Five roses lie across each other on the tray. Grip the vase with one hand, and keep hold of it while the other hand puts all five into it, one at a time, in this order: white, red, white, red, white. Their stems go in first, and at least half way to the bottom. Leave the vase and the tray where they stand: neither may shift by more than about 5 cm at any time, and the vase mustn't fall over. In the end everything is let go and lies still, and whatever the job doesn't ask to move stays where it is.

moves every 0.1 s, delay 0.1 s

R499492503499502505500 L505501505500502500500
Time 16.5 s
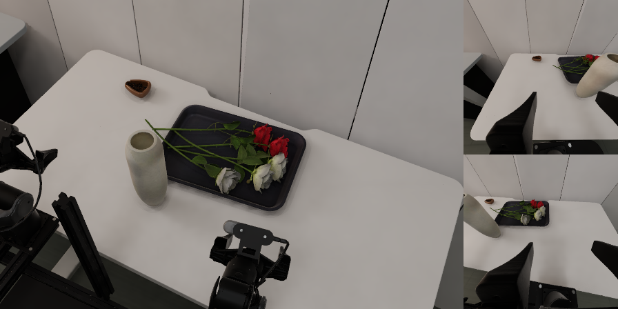C552 R511737378521557579596503472100 L383735442543549576588495453100

R499485507498504511500 L510501510500504500500
R498470520495510523500 L523504518500509500500
R497459532493514532500 L533506525500512500500
R497457548490519536493 L541510525501515501500
R496461558489521538493 L546512522502516500500
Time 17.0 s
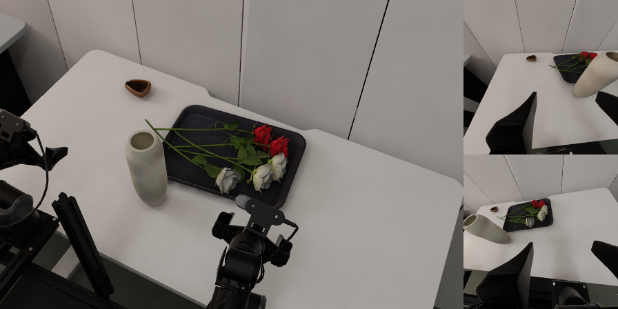C552 R510727384513566574589525461099 L390738447549552570583496445100

R494472569486524536493 L547515515502517500500
R493481576484525533500 L549518509502517499500
R488495581484526530495 L548520502502517500500
R486506582483526527500 L547522496502517500500
R483519580483526523500 L543524489502517500500
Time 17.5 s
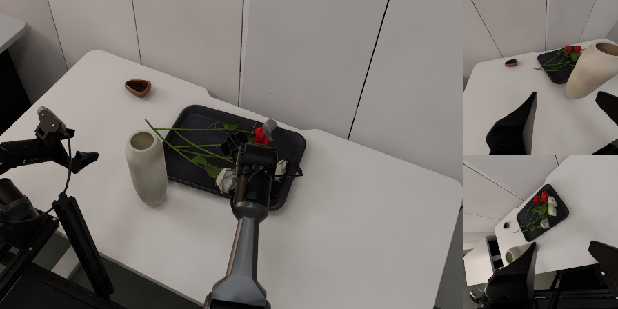C552 R506717418496583555546551427089 L410748451565553554565498424100

R481526578483525521500 L541525484502517499500
R477537572483525518495 L536525479502517499500
R475542568483525516495 L532524476502517499500
R472550562483524514495 L523518479501513499500
R470555558483524512500 L516512484501510498500
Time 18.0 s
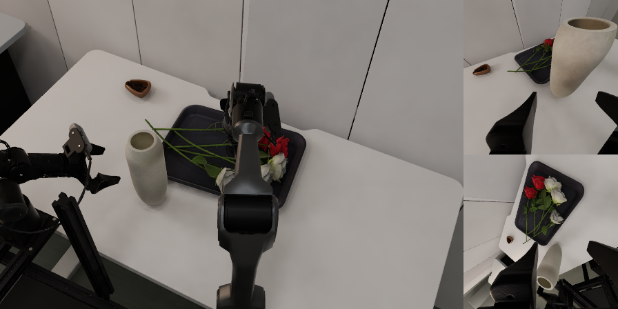C552 R498730446490592538508539408084 L422759444574554540547500412100

R469561551483523510500 L510505491500505498500
R468565545483523509500 L506502495500503499500
R468568537484522507495 L503500498
R468568531485522506495 L502500499
R475554520488517504500
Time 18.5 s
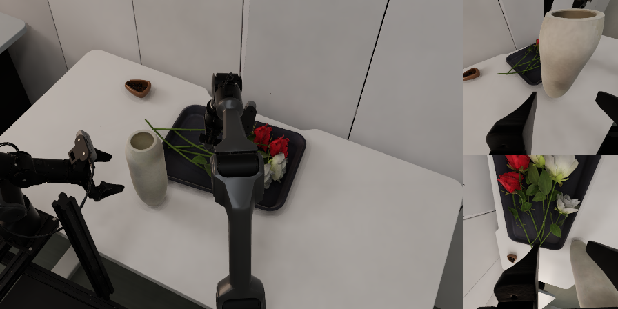C552 R485756467487597521474517405079 L425761441577553535541500409100

R482540512491512502500
R491521504495506501500
R496508501497503500500
R499503499
hold
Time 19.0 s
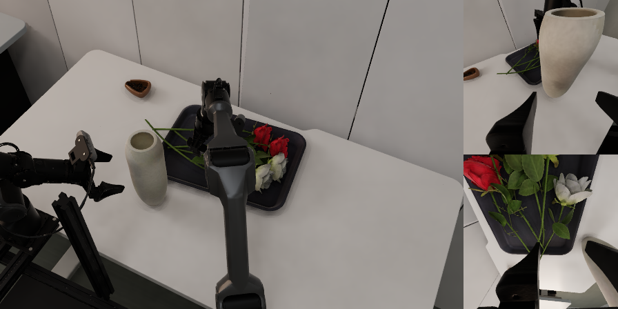C552 R480769471487598515461508408078 L425761441577554535541500409100

R499503498
R499503498
R499503498
R500503498
R500503498
R500502498
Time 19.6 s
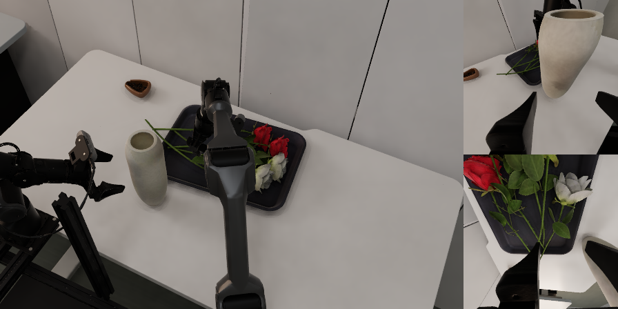C552 R480769471487598514461508408078 L425761441577553535541500409100

R500502499
R500502499
R500502499
R500502498
R502511496498501501485 L505502503501500499500
R505520494496503502485 L511504505501500498500
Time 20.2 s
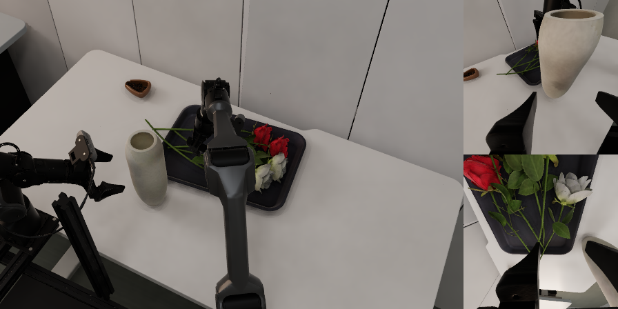C552 R480769471487598514461508408075 L426761441577553535541500409100

R509540490494506504466 L521510510502500495500
R513555488493509505473 L528514513503500493500
R511561490494510505478 L532512515504500491500
R507559493495509504490 L531508516504499491500
R502546497498506503495 L527503515504499492500
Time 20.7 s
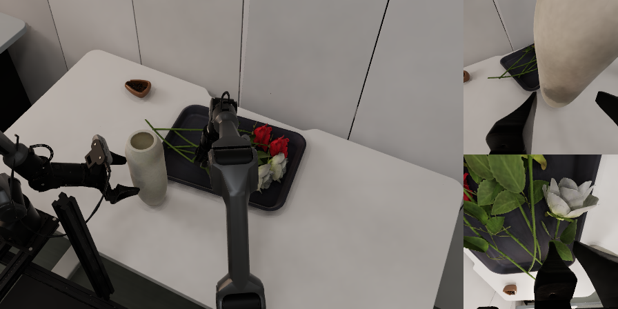C552 R483788466483598507452497412030 L436769445580549535540500409100

R500536500499504502500 L523500514504499493500
R500524500 L516499510503499495500
R500517500 L510499508503499496500
R501511499500501500471 L506499506502499497460
R501508498500501500471 L503498505502499498460
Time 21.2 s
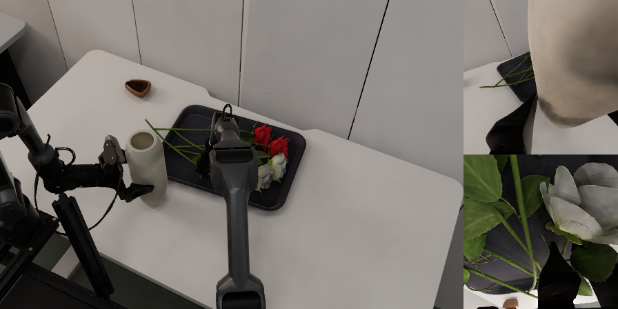C552 R482797467481598507449496414023 L442770447583543536540499409097

R502506498499501500485 L502498504501499499460
R501505498 L501498504501499500460
R501505497 L501498504501499500460
R502505498 L501498504
R502504499 L501498504
R501505498 L501498504
R501505498 L501498503
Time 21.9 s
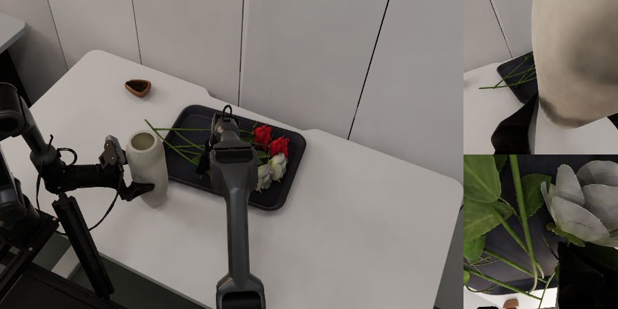C552 R482797467481598507449497414004 L443770447583542536540499409093

R501504499 L501498503
R501505498 L500498502
R502505498 L500498502
R502504499 L499498502
R501505498 L499498502
R501505498 L499498502
R501504499 L499498502
R501505498 L499498502
R502505498 L499498502
R502504499 L499499502
R502494498499499500504 L499499502
R502483499499498499500 L499498502
R508459502502492495500 L500499502
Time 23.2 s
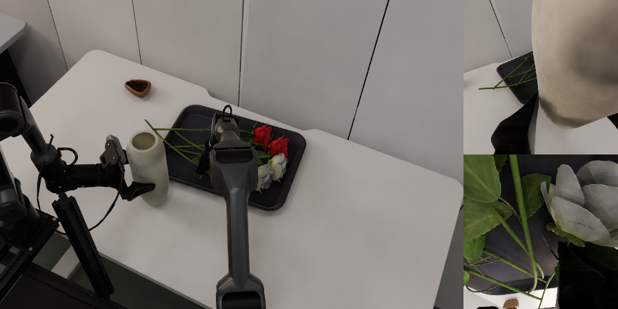C552 R482797467481598507449496414004 L443770448583543536540500409093

R514437505506486491500 L500499501
R523427514512479484500
R528429520517475479500 L500498502
R530434523518472476500 L499498502
R530437524519472475500 L499499502
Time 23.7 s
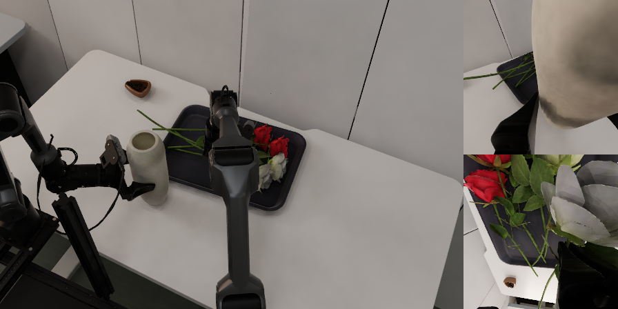C552 R490772473497598520474518405004 L443770448583543536540500409093

R527435525519472475500
R524432525519472475500
R520429525519471475500 L500498501
R516427526520471475500 L500498501
R511424525521471474500
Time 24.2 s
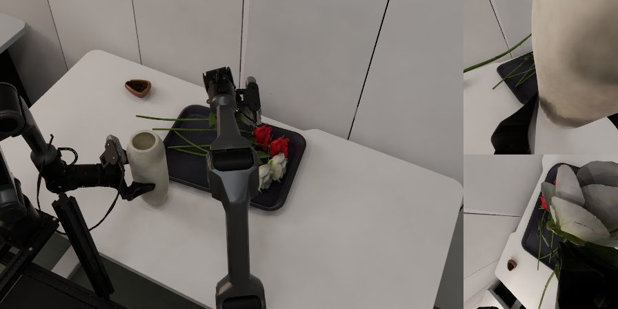C552 R498751481514590542515540409004 L443770448583543536540500409093

R507423524521471474500 L499499502
R503423521520472474500 L499499502
R500424519519473474500
R499438513516479478500
R499451509513485483500
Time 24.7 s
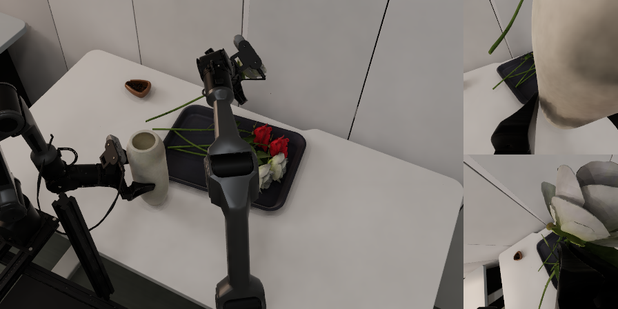C552 R499724490518571568560547435004 L443770448583543536540500409093

R500469505508492490500
R501480503505496494500
R501486502504498497500
R501488501503498498500
R501489501503498498500
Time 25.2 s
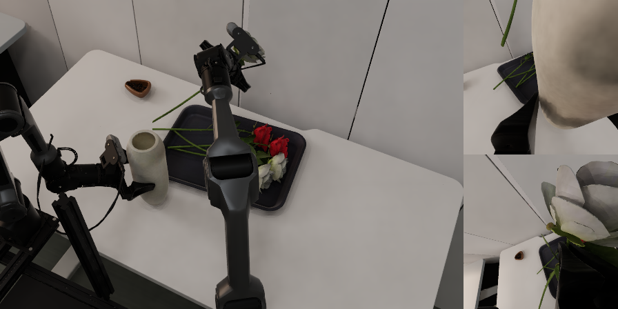C552 R499717492518565574570544443004 L443770448583543537540500409093

R501489501503498498500
R501489501503499498500
R501489501503499498500
R501489501503499499500
R501489501503499499500
R501490501503499498500
R501490501503499498500
R501490501503499499500
R501490501503499499500
R497483501505495497506
R492477501507492496500
R483460499513484494500
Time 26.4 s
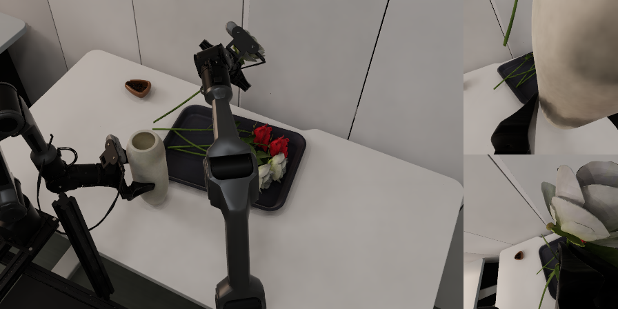C552 R499716492518564575571544445004 L443770448583543537541500409093

R474447496517478492500
R468437492521474489500
R466432489523474488500
R462430483523474486500
R459430479522475485500
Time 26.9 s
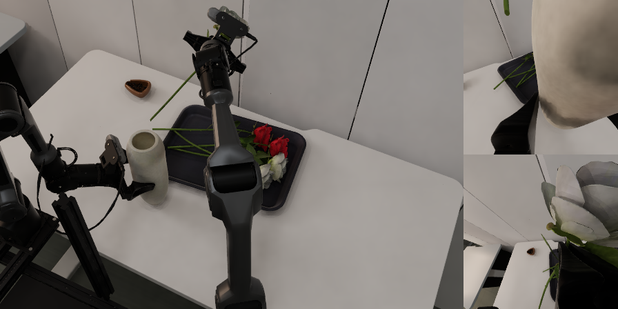C552 R487694489497543590589542483004 L443770448583543537541500409093

R456432471521475484500
R454435466521476483500
R454444460520477483500
R453452456519478483500
R458467456517480484500
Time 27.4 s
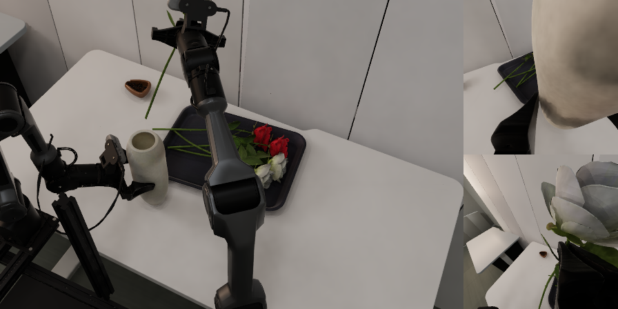C552 R467671476472523593595521524004 L443770448583543537541500409093

R462478459514483486500
R468492464512486487500
R471503468511488488500
R475517474510490489500
R476527478510492490500
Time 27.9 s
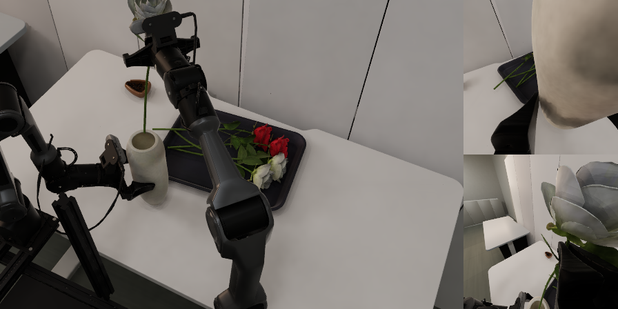C552 R454670462457518588590501544004 L443770448583543537541500409093

R477536481509493490500
R478540483509493490500
R481546486508493490500
R482549488508494490500
R485552492507495493500
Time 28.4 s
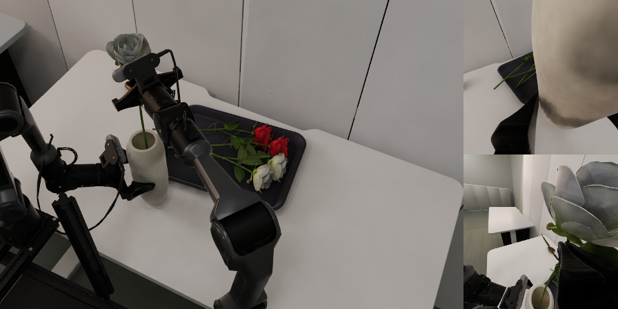C552 R444690455450521584583485553004 L443770448583543537541500409093

R488553495505496495500
R491553500504498497500
R492555503502498497500
R494551504
R496547504501500499500
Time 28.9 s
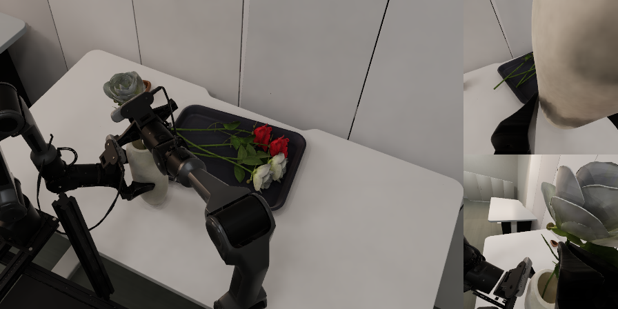C552 R440714453448523582580479556004 L443770448583543537541500409093

R497540504
R498535504
R499525503502501501500
R500517503
R500507502
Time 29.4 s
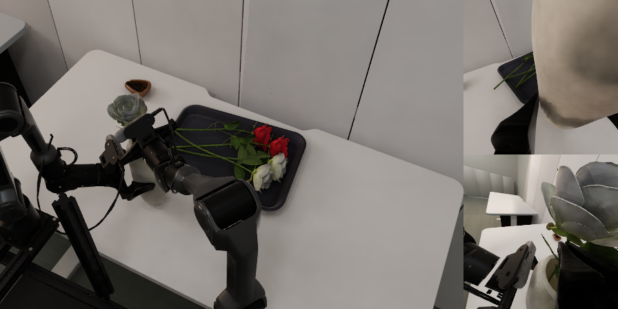C552 R439731454449524582580479556005 L443770448583543537541500409093

R500502501
hold
hold
hold
hold
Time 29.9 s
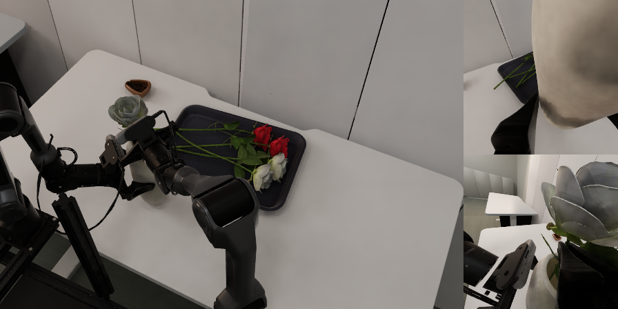C552 R439732454449523583580478556005 L443770448583543537541500409093

hold
hold
hold
hold
hold
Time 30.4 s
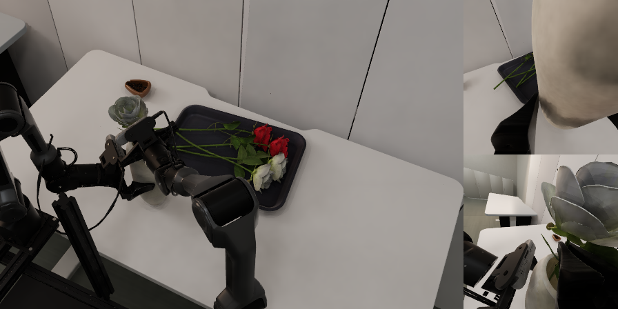C552 R439732454449522583580478556005 L443770448583543537541500409093

R501500500499500500540
R501500499499500500540
R501500498499500500540
R502500498499500500520
R507498490498500499507
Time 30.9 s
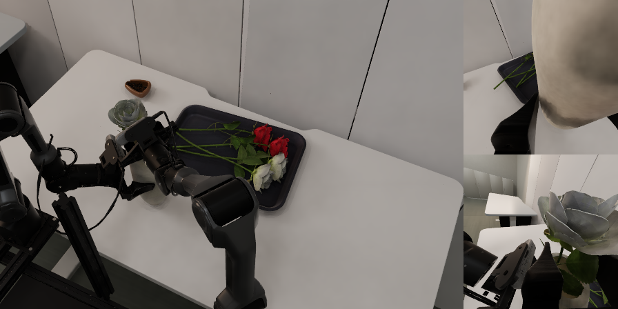C552 R439732454449523583580478556055 L443770448583543537541500409093

R512495482497500499500
R523492465494500497500
R532490451492501496500
R547493468484509503506
R557496490478518510506
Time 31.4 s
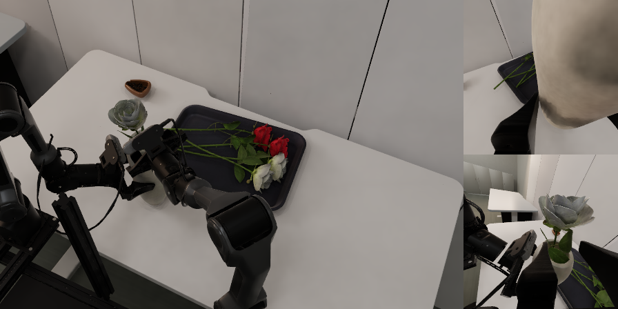C552 R449729441451530582580480556058 L443770448583543537541500409093

R561499514473526517508
R559497525473529520505
R553494533474531524506
R548495536475532525500
R542501539475533525505
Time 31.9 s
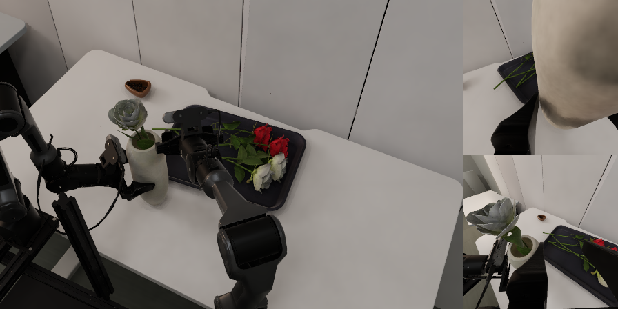C552 R470728450470547583595515525067 L443770448583543537541500409093

R540505540475534524500
R537508543476534523500
R535511544477534523500
R531517545478535523500
R529522545479536523500
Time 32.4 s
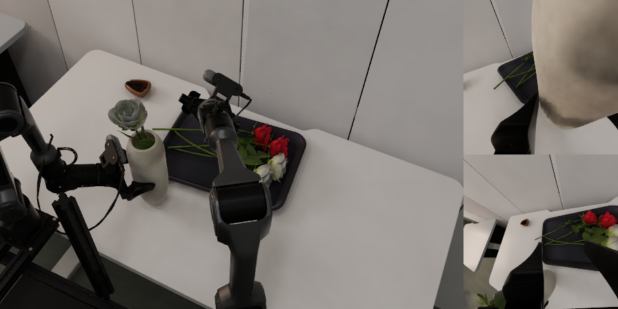C552 R485732471489568573580550466071 L443770448583543537541500409093

R525530545480537522505
R523536544480538522505
R520545541481539521500
R517552538481539520500
R513561531481539518500
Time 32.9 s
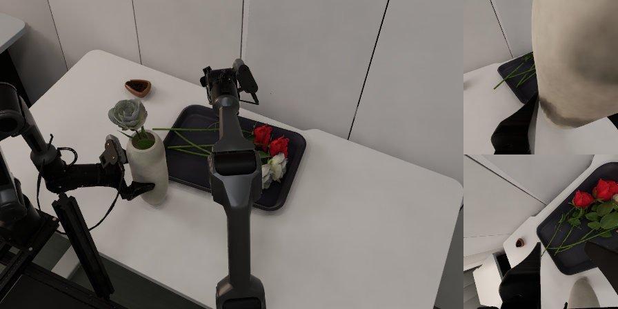C552 R491746490498582557538554425075 L443770448583543537541500409093

R510566524482539516500
R508555512486531512500
R508541504489524508500
R508518500494514503500
R508503499497508501500
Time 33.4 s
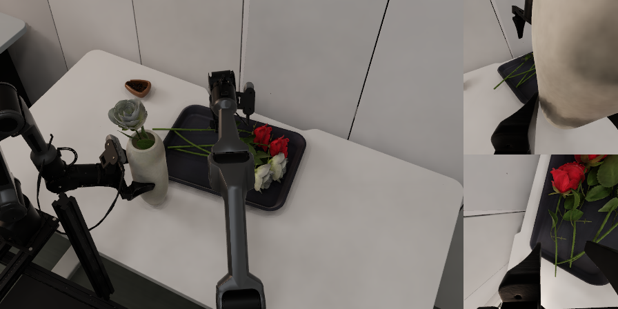C552 R492771498502592540493540408075 L443770448583543537541500409093

R507495498499504499500
R507494498
R507496497
R507496497
R507496497
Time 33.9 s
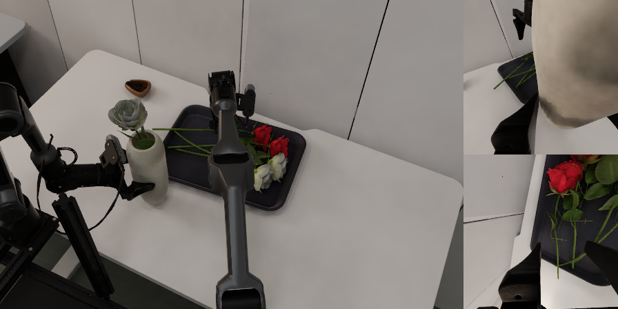C552 R492772498502592539490539408075 L443770448583543537541500409093

R507495497
R507496497
R507496497
R506496497
R506495497
R506494498
R507495498
R515501500499501499494
R522508502499501500494
R537524506499500500488
R548537509499500500488
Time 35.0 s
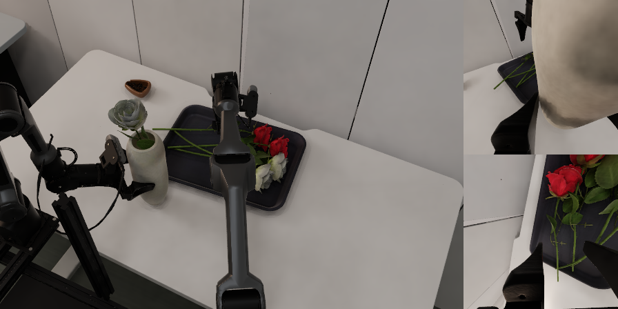C552 R496774499502592538490538408068 L443770448583543537541500409093

R544545513501500500488
R535546514503500500488
R520537513505500500488
R508527513506500500488
R504518508504500499488
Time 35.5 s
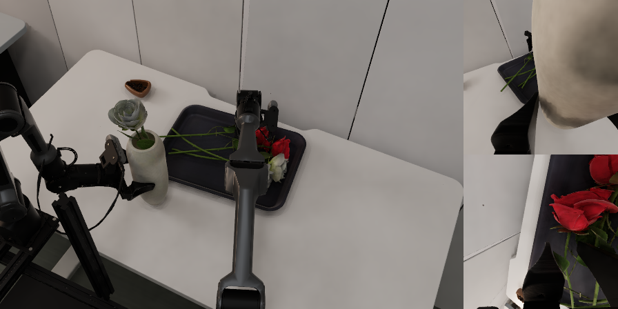C552 R509793504502591542489542410044 L443770448583543537541500409093

R504514504501500499488
R504510500499500499488
R504507498499500499488
R504505496498500499488
R505503497498500499488
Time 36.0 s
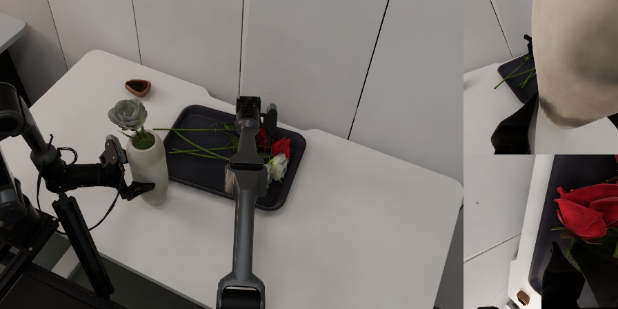C552 R509796506502589545489545411023 L443770448583543537541500409093

R505501497498501499489
R504500497498501500491
R504497497499501500493
R505496497499501499495
R504496498
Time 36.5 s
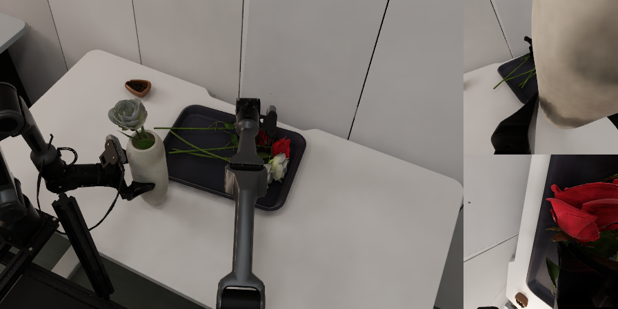C552 R509798506502590544489544411005 L443770448583543537541500409093

R504496498
R505496498
R505496498
R505496498499500499504
R505496497
R505496497
R506491501500500499500
R506486504502500499500
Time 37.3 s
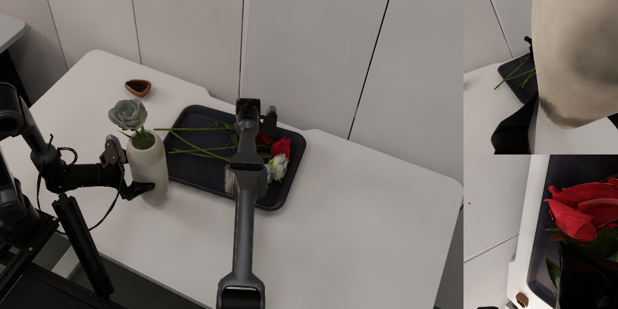C552 R509798506502589545489544411003 L443770448583543537541500409093

R506462502503499498500
R506440498503498497500
R508417502508492491500
R509404506513486485500
R509403508516481479500
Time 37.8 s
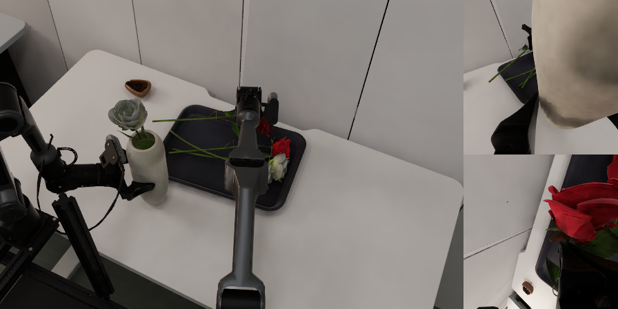C552 R510781508503586550496550414003 L443770448583543537541500409093

R506405509518478475500
R500406508519476474500
R496405506520476473500
R492405502520476472500
R488404498520477472500
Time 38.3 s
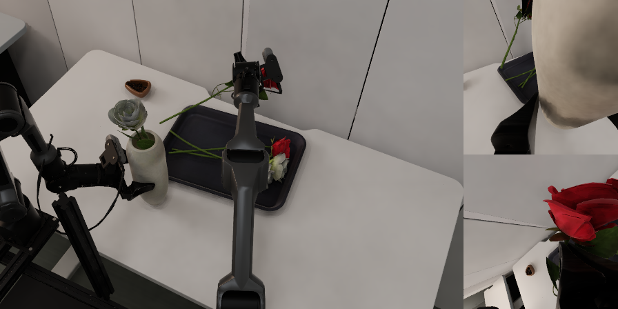C552 R510742512507567574543565437003 L443770448583543537541500409093

R485407494519478472500
R483410490519479472500
R486429490515484477500
R490446490512489483500
R495468493507495491500
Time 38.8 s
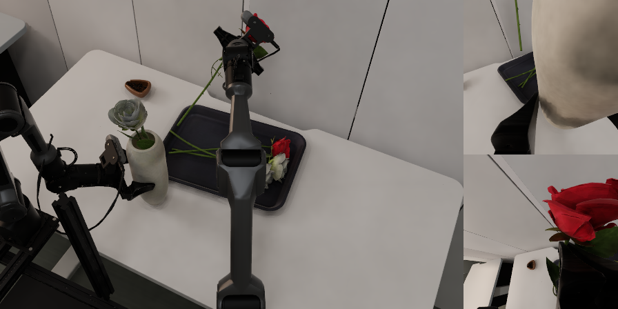C552 R503712511503547588576556468003 L443770448583543537541500409093

R499482495504498495500
R501488496502499497500
R502489496
R502487496
R502487496
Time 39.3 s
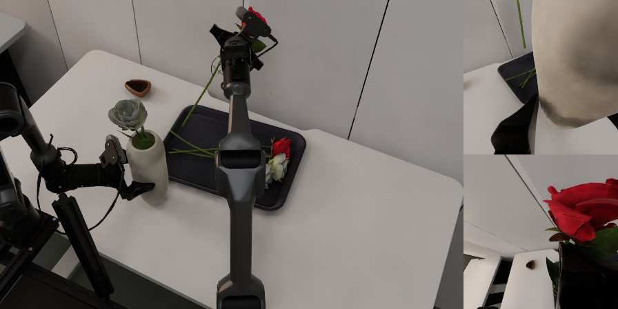C552 R502711510503545589579554470003 L443770448583543537541500409093

R502487497
R502487497
R502487496
R502487496
R502487497
R502487496
R502486496
R495478492504498498500
R489469488506496497500
R475449476510491494500
R463432466514487492500
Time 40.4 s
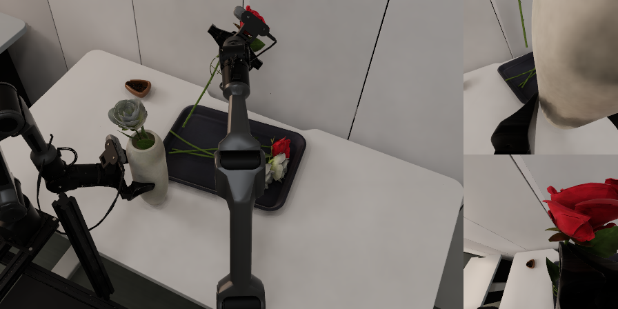C552 R499707508500543590581552475003 L443770448583543537541500409093

R456423456517485491500
R455420451518484491506
R456425448518485491500
R457430446518485491500
R457436443518485492500
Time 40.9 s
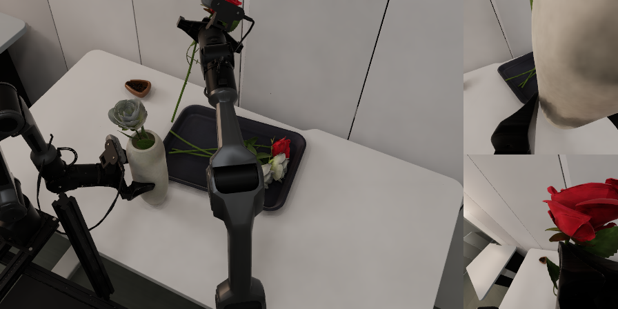C552 R480679490483523596589544505003 L443770448583543537541500409093

R457440440518485493500
R459449439517486494500
R461457439516486494500
R466473445514488494500
R470486451511489495500
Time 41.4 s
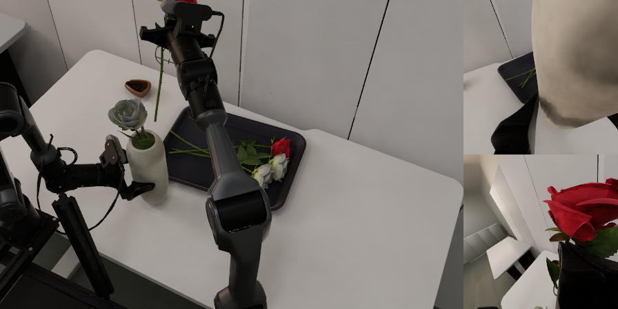C552 R462662467464506593589532532003 L443770448583543537541500409093

R478508465508492496500
R485525476506495497500
R490541485503497497500
R492548489502498498500
R493553490501498498500
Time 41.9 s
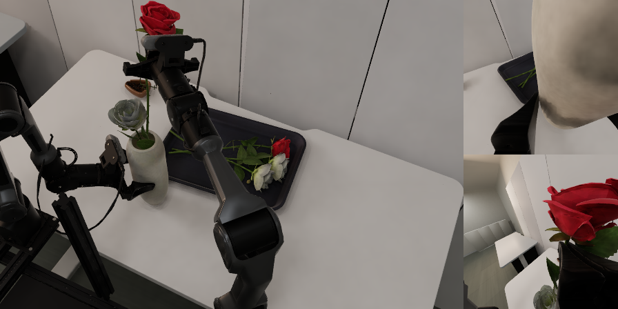C552 R454677458457504590587527541003 L443770448583543537541500409093

R494555490502498498500
R495557490502498499500
R495557490
R496555492503499501500
R496556495
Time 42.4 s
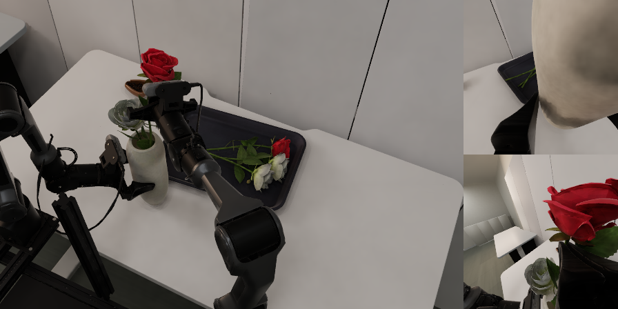C552 R452701454455505589587525542003 L443770448583543537541500409093

R496552499502499500500
R494548503
R493540507501498500500
R492541509
R493540507496498497500
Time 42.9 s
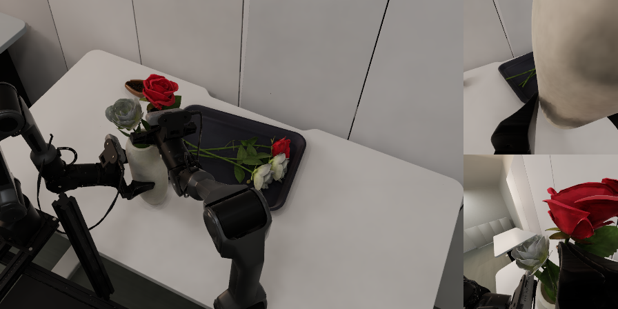C552 R451717456455496589586525544004 L442770449582543538543498410093

R494543504493498496500 L501500498
R495542502491498494500 L502500498502502501490
R496541500490498494500 L502500497502502501490
R497541499489499493500 L502500497502502501490
R497540499488499493500 L502500497502502501490
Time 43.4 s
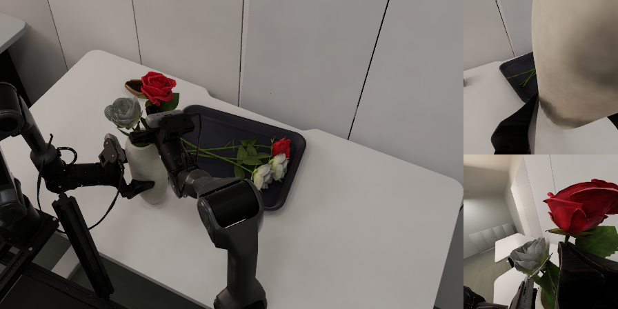C552 R450717457455490589585525546004 L442770449582543538543498410093

R497540498488499492500 L502500497502502501490
R497540498488499492500 L502500497502502501490
R497540498488499492500 L502500497502502501490
R497540498488498492500 L502500497502502501490
R497540498488498492500 L502500497502503501490
R497540498488499493500 L502500497502502501490
R497540499488499493500 L502500498
R497540498488499492500 L502500498
R497540498488499492500 L502500497502503501490
R500500500500500500500 L502500497502503501490
L502500498
R499505500 L502500498
R499506500 L502500498
